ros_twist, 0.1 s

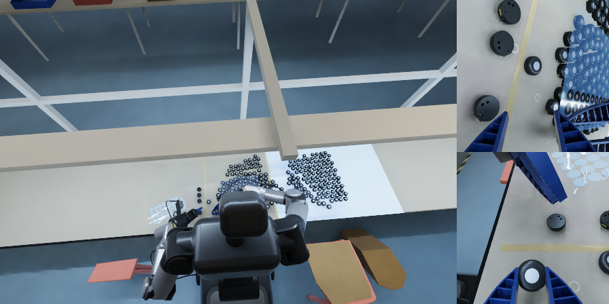R 235 95 62, -22 82 -53, 97 13 -20, 24. L 248 195 75, 51 -56 -66, 24 -64 73, 42. Camera -95 21 1420, 49 -3 -87, -8 -100 -1

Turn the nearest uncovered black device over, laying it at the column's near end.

right_twist: {linear: {x: 0.032, y: 0.033, z: 0.043}, angular: {x: 0.43, y: 0.38, z: -0.47}}
right_gripper: {position: 0.018}
left_twist: {linear: {x: 0.003, y: -0.004, z: 0.033}, angular: {x: -0.60, y: 0.30, z: 0.31}}
left_gripper: {position: 0.043}
